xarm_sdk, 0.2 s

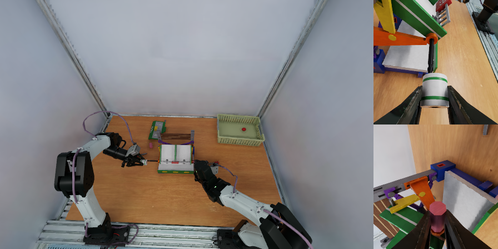R 317 -104 128, 80 26 -54, -56 0 -83, 16. L 311 186 125, -11 -85 -51, -97 -1 24, 29. Camera -51 -64 895, 63 2 -77, 3 -100 0
right.set_servo_cartesian([317.2, -104.2, 127.7, -123.0, 8.3, -77.2])
right.set_gripper_position(144)
left.set_servo_cartesian([310.7, 186.4, 125.3, 154.8, -55.8, -67.8])
left.set_gripper_position(270)

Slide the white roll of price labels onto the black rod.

right.set_servo_cartesian([316.9, -101.0, 128.7, -122.8, 8.6, -76.0])
right.set_gripper_position(0)
left.set_servo_cartesian([317.7, 200.4, 129.1, 153.5, -56.3, -66.8])
left.set_gripper_position(0)
